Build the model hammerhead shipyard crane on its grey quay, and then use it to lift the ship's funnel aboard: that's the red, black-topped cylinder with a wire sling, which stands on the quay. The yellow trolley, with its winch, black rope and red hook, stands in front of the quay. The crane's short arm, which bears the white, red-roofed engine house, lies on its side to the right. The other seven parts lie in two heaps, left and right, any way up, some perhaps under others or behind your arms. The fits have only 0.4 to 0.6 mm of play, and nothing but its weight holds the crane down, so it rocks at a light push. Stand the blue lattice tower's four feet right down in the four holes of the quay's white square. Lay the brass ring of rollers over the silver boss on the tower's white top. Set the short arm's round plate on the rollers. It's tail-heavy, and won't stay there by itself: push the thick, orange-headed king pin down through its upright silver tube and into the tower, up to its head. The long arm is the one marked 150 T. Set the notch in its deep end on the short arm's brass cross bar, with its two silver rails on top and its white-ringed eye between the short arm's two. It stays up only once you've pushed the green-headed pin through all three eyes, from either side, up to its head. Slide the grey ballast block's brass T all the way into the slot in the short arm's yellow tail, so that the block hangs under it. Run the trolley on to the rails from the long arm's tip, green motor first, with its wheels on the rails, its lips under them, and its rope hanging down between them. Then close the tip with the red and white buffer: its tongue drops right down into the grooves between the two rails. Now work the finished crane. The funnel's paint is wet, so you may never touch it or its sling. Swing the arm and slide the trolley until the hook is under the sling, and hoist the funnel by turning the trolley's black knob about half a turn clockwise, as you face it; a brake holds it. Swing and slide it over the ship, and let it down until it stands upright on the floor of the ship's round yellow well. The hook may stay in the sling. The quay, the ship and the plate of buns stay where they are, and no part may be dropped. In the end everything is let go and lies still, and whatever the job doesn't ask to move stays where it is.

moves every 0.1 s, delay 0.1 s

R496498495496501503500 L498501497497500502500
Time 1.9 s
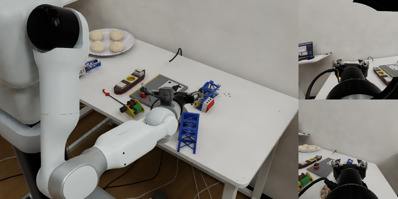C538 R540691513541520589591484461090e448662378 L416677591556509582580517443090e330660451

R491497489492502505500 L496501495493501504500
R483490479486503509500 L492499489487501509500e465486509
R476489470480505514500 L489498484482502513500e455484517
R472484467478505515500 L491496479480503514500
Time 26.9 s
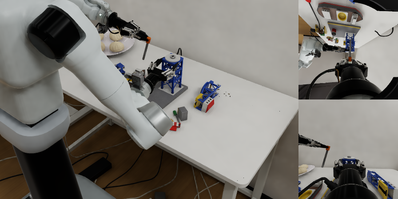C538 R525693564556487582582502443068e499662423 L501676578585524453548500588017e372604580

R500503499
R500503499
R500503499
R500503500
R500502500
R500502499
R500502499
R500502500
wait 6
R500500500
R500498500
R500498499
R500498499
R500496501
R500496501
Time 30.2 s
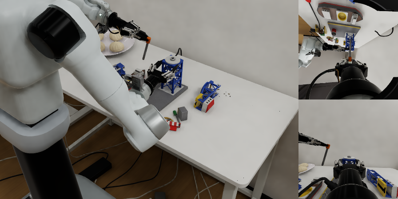C538 R525695563557488582582502443068e497664422 L501676578585524453548500588017e372604580

hold
hold
R500501501
R500502501
R500504500
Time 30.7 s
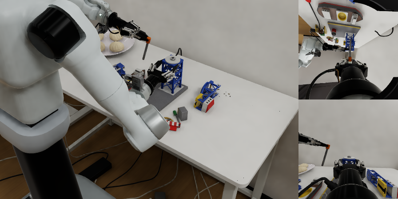C538 R525695564557488582582502443068e497664422 L501676578585524453548500588017e372604580

R500505500
R500505500
R499505500e496502497
R499505500e496502497
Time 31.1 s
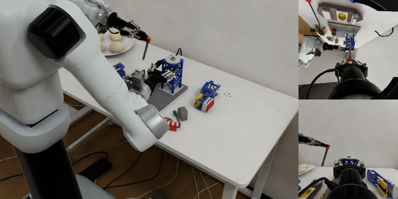C538 R525695564556487582582502443068e496664423 L501676578585524453548500588017e372604580

R500505499
R500505499
R499505499
R499505499
R500504499
R500503499
R500503499
R500503499
R500503499
R500502499
R500502499
R500502499
hold
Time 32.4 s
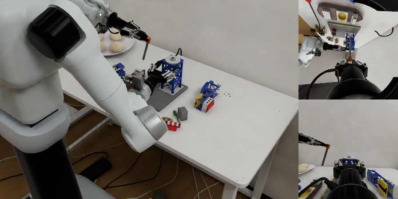C538 R525695564556487582582502443068e496664423 L501676578585524453548500588017e372604580

hold
hold
R500500500500499500514
R500500500500499500512
